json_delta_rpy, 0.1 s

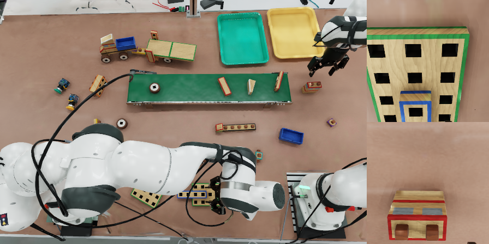R 499 -582 118, -26 -1 -97, 5 -100 0, 86. L -26 -59 73, 0 50 -87, -100 -1 0, 53. Camera -22 4 1024, 31 4 -95, 1 -100 -4

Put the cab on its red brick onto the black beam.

{"right": {"grip": 0.96}, "left": {"position": {"x": 0.7, "y": 0.0, "z": -0.4}}}
